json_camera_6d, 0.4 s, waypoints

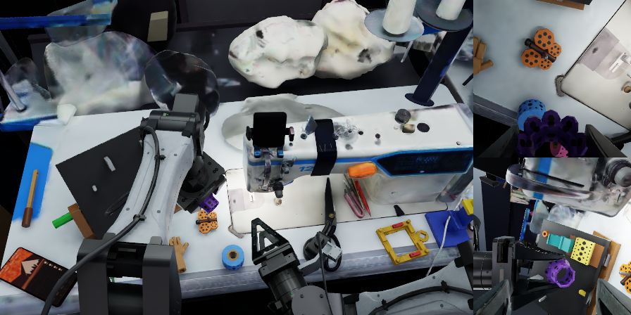R 46 135 695, -38 -74 56, 25 50 83, 61. L -65 81 766, 14 49 86, 70 -66 26, 44. Camera 820, 0 -58 -81
{"right": {"position": [0.046, 0.135, 0.695], "rotation": [0.892, -0.452, 0.005, 0.250, 0.501, 0.828], "gripper": 0.061}, "left": {"position": [-0.065, 0.081, 0.766], "rotation": [-0.697, -0.565, 0.441, 0.703, -0.661, 0.263], "gripper": 0.044}}

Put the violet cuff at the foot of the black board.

{"right": {"position": [0.046, 0.135, 0.695], "rotation": [0.892, -0.452, 0.005, 0.249, 0.501, 0.828], "gripper": 0.062}, "left": {"position": [-0.171, 0.069, 0.808], "rotation": [-0.518, -0.855, 0.009, 0.816, -0.491, 0.306], "gripper": 0.029}}
